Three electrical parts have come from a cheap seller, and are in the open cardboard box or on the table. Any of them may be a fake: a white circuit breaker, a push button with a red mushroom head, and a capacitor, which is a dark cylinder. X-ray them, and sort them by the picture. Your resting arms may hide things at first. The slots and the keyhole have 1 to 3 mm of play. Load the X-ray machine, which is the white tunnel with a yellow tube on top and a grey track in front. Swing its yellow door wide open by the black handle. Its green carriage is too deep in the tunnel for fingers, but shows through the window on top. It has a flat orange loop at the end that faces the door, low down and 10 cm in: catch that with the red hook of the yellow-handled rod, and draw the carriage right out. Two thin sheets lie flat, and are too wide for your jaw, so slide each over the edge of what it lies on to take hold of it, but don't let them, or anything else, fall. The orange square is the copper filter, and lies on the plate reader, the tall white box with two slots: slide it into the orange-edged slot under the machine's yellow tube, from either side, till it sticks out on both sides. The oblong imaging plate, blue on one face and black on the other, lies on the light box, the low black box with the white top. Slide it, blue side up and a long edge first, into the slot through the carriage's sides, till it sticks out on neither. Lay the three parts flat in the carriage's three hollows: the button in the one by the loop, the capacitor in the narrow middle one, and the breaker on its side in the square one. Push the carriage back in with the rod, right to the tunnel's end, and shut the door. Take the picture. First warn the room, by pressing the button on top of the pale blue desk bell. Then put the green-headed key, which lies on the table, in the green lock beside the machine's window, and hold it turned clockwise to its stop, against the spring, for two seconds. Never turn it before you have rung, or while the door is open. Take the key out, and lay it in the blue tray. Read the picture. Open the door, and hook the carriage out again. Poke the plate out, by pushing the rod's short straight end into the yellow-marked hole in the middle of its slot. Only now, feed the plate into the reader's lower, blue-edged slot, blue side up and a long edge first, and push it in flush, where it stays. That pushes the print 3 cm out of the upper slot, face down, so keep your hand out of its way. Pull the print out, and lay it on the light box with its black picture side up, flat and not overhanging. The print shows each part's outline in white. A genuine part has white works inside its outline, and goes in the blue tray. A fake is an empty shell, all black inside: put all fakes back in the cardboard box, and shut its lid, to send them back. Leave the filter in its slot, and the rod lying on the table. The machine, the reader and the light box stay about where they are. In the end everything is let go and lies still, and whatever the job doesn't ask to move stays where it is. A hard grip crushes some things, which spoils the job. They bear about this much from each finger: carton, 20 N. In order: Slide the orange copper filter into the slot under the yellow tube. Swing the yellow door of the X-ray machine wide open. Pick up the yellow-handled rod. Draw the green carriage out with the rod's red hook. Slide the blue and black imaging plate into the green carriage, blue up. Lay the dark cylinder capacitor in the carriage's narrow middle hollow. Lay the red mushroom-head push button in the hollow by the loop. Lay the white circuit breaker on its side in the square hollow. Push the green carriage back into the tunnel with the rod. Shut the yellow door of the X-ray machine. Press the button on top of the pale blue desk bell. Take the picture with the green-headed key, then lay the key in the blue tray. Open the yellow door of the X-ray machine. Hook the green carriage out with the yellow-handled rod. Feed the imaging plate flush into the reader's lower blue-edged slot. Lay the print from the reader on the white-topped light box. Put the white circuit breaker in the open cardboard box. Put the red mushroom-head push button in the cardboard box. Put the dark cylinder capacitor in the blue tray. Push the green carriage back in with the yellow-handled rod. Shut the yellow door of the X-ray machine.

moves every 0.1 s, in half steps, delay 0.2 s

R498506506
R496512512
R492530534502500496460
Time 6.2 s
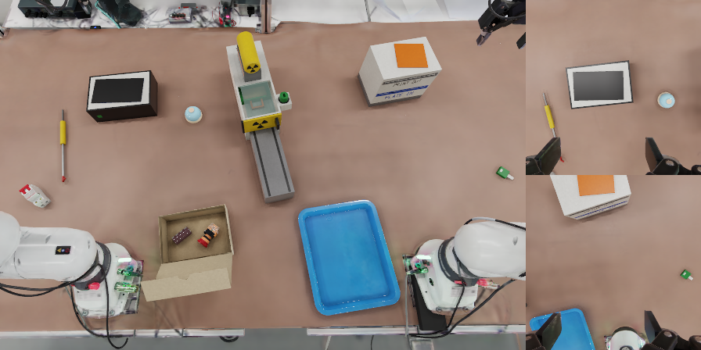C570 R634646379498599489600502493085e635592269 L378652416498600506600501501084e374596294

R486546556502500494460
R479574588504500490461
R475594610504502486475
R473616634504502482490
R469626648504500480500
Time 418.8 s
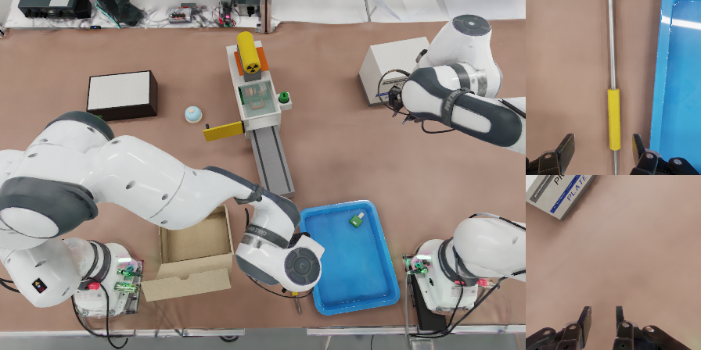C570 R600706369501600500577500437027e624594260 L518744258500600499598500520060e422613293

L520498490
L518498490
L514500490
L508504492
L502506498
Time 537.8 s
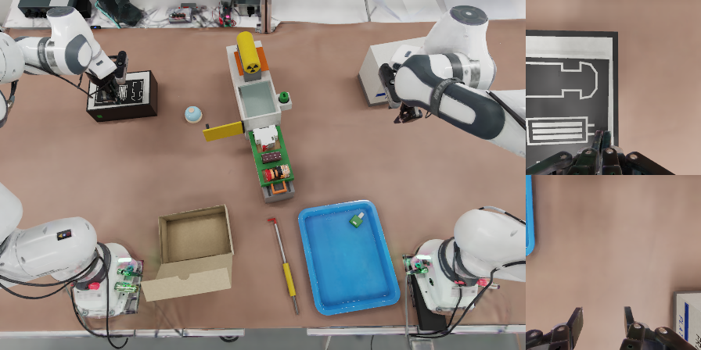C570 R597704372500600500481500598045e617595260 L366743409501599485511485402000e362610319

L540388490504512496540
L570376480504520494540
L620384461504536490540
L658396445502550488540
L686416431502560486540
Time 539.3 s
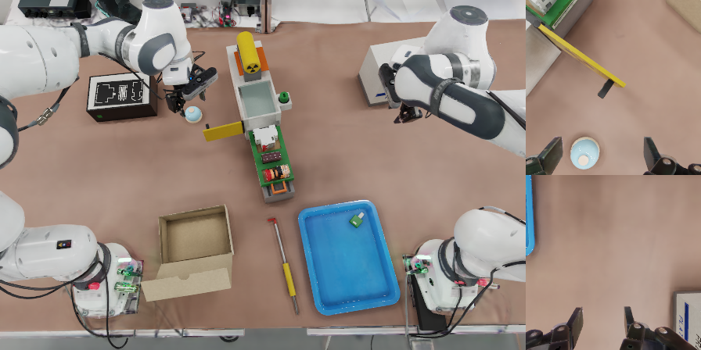C570 R597704372500600500481500598045e617595260 L449719384502598482429489430081e383604309

L706478455494566480500e548566580
L696488461494562482500
L686494463492560482500
L650504473492548484500
L620512479494538486500
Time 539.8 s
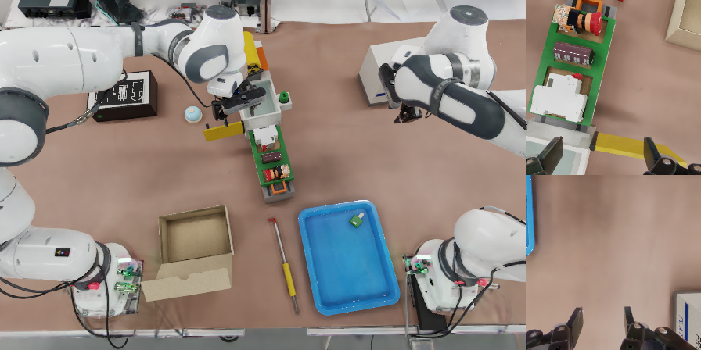C570 R597704372500600500481500598045e617595260 L486718372504598478408495462081e392612318

L576510490496524490500
L542504500498516492500
L518488508500510494500
L506476512502508494500
L504468512504506496500
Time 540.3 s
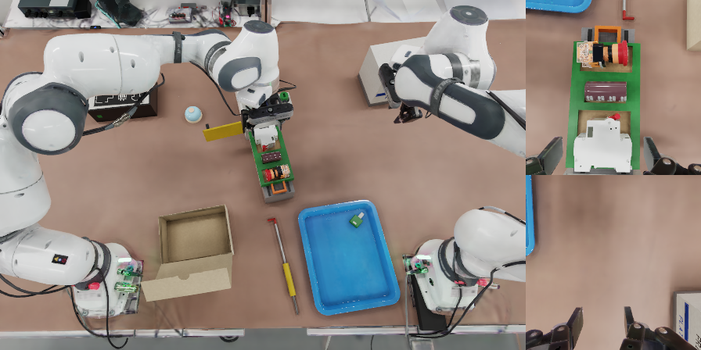C570 R597704372500600500481500598045e617595260 L501726367504596473403497475081e400622326

L502466512504506496500
L502466510504506496500
L502468510504506496500
L500470506504506496500
L496476502
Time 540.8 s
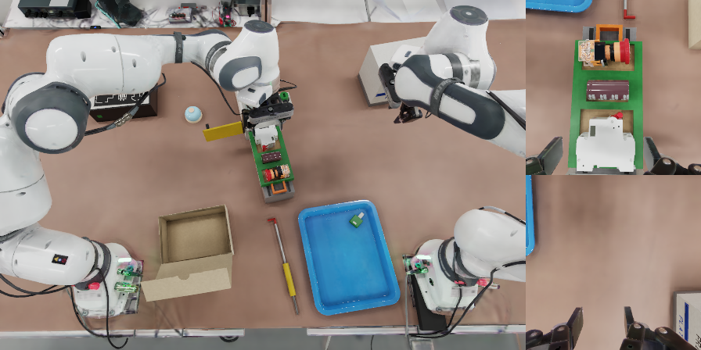C570 R597704372500600500481500598045e617595260 L502725368505596474403499476081e400623326

L492482500
L490490498
L490496498
L492502496
L494506494
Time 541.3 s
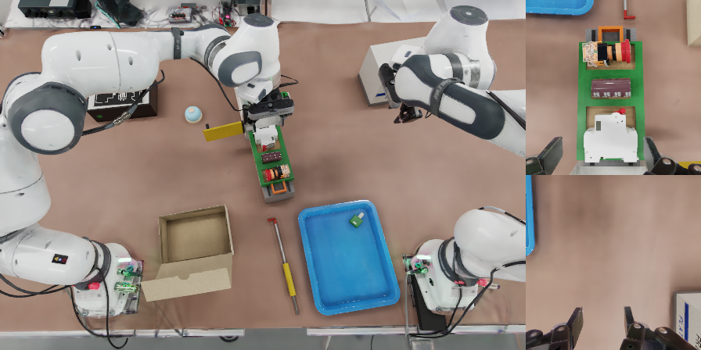C570 R597704372500600500481500598045e617595260 L502721369506597475402500478081e400622326

L496506494
L500504496
hold
L504498502
L506498504
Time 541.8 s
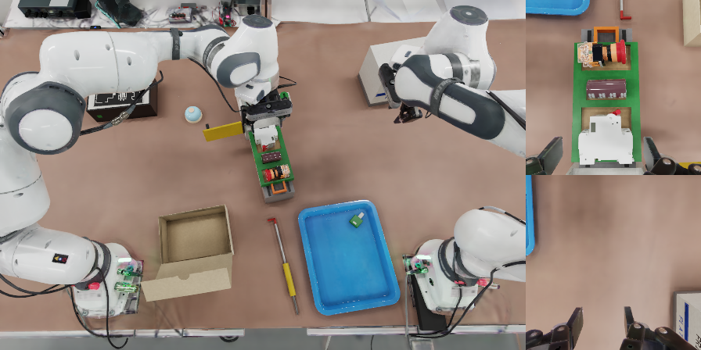C570 R597704372500600500481500598045e617595260 L500722368505597474402499479081e399621326

L506500504
L504500502
hold
hold
hold
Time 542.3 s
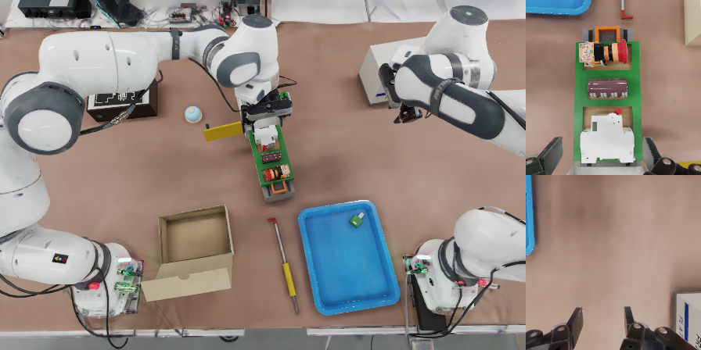C570 R597704372500600500481500598045e617595260 L501721369506597475402500478081e399621325

hold
L502506498
L502512498
L502524494498498500486
L504534492498498502486
L504544492498498502487
L508552492
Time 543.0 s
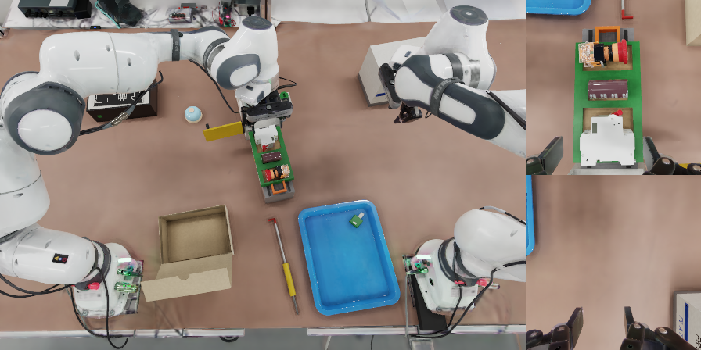C570 R597704372500600500481500598045e617595260 L501723368506597475402500479067e399621326

L510554494
L514554494
L514550496
L516546498
L516544498
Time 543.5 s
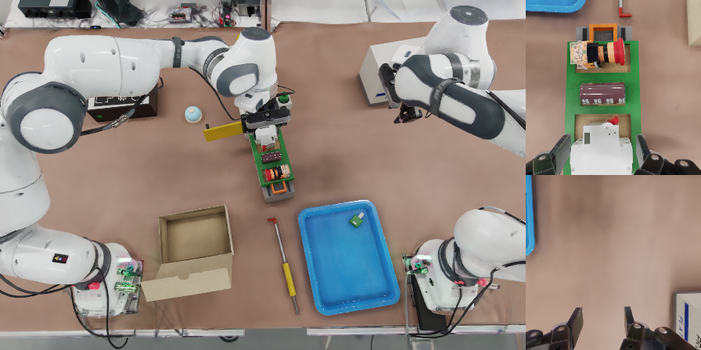C570 R597704372500600500481500598045e617595260 L500729365506596474402500479067e399622326

L516542498
L516542498
L516542498
L516540498
L516540500
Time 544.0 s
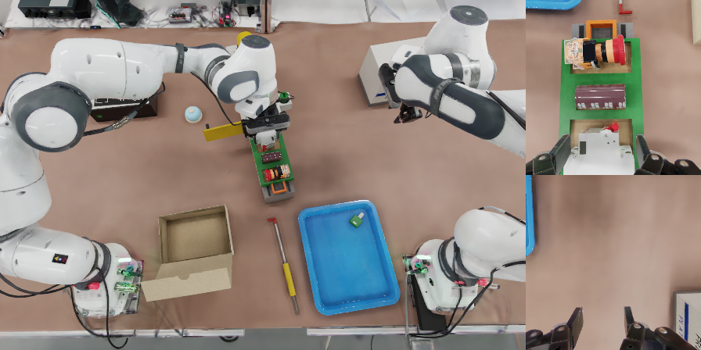C570 R597704372500600500481500598045e617595260 L500734364506596474402500479067e399623327

L516536500
L516532502
L516526502
L514522504
L514520504
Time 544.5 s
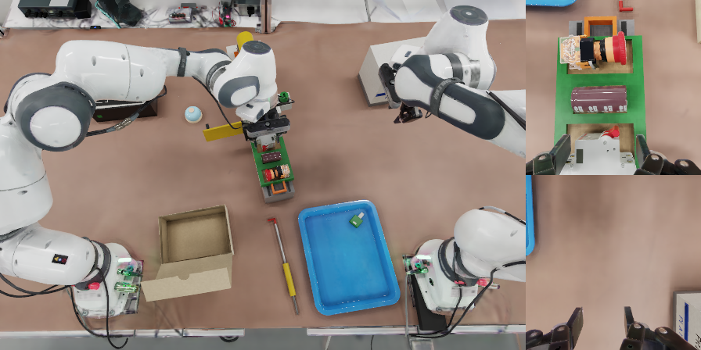C570 R597704372500600500481500598045e616595260 L501737363506596474402500479067e400625328

L514518504
L514516504
L514512504
L510504506
L506500508
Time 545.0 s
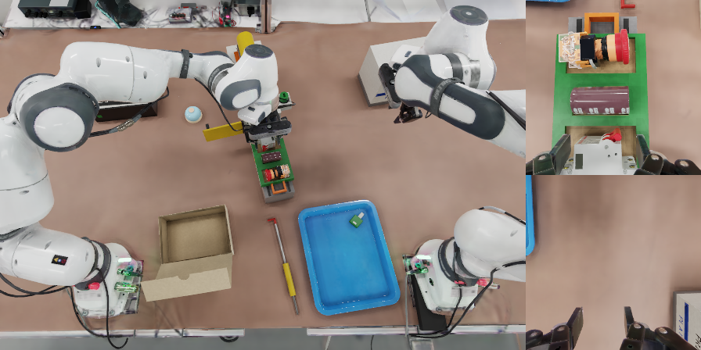C570 R597704372500600500481500598045e616595260 L502740363505597475402499478067e401626328

L502496506500498500460
L498496502500500500460
L496496498500500500460
L494498496500500500460
L494498496500500500460
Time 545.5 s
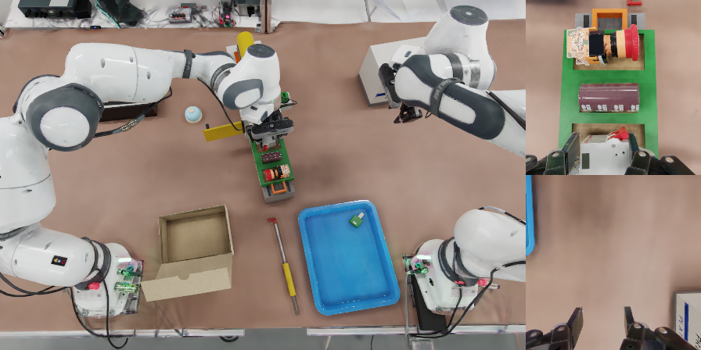C570 R597704372500600500481500598045e616595260 L503740364506597475403500477045e402627329

L494498496500500500460
L494498496500500500460
L494498496
L494498496
L494498496
L494498496
L494498496
L494498496
L494498496
L494498496
L496498496
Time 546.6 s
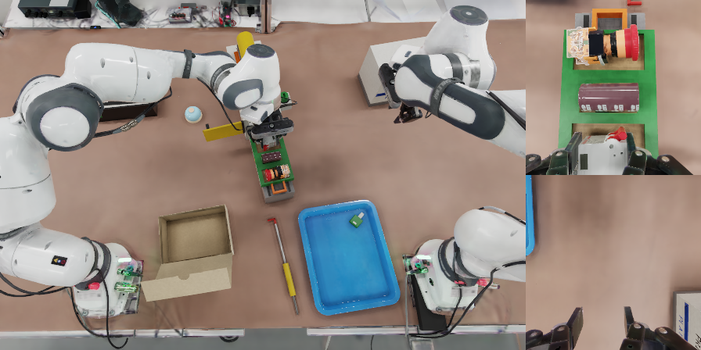C570 R597704372500600500481500598045e616595260 L503740364506597475403500477045e402627329

L498498498
hold
hold
hold
L500492500
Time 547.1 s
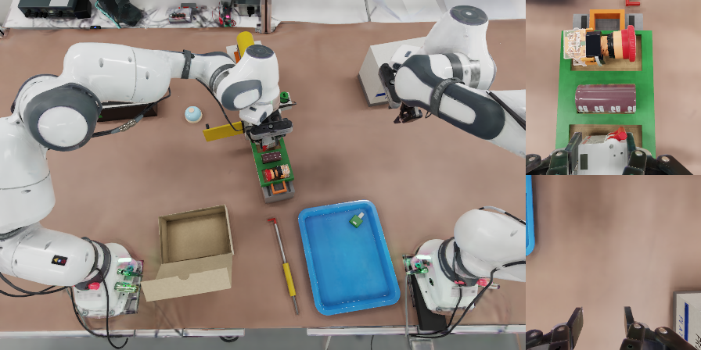C570 R597704372500600500481500598045e616595260 L502740364506597475403500477045e401626329

L500486502
L500466504
L498448506
L494410504500506502490
L488382500498512502490
L474358474498524504490
L460346452496538504490
L435362410496548504490
